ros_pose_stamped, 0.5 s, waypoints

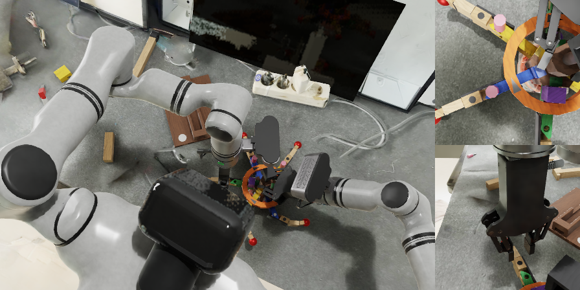R 298 -22 104, -5 71 -71, 100 8 0, 26. L 262 72 95, 0 1 -100, -90 -43 -1, 24. Camera 2 -65 1013, 32 19 -93, 51 -86 0
right_pose: {position: {x: 0.2978, y: -0.0223, z: 0.1036}, orientation: {x: -0.627, y: -0.678, z: -0.261, w: 0.281}}
right_gripper: {position: 0.0260}
left_pose: {position: {x: 0.2616, y: 0.0721, z: 0.0947}, orientation: {x: -0.846, y: 0.534, z: 0.002, w: 0.006}}
left_gripper: {position: 0.0242}

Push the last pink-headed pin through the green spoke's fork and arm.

right_pose: {position: {x: 0.2979, y: -0.0224, z: 0.1036}, orientation: {x: -0.627, y: -0.678, z: -0.262, w: 0.281}}
right_gripper: {position: 0.0000}
left_pose: {position: {x: 0.2251, y: 0.1550, z: 0.1067}, orientation: {x: -0.957, y: 0.285, z: -0.012, w: 0.050}}
left_gripper: {position: 0.0240}
